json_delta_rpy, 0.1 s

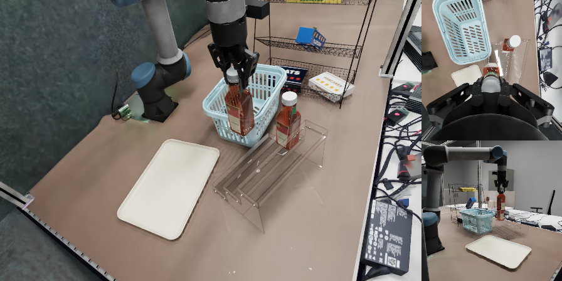R 545 -155 380, -1 1 -100, 97 -26 -2, 38. Camera 800 -594 724, -46 51 -73, 85 48 -20

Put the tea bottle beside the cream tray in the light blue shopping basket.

{"arm": {"position": {"x": -13.1, "y": 23.4, "z": -0.8}, "rotation": {"roll": -0.2, "pitch": 0.2, "yaw": 1.1}, "grip": 0.00}}
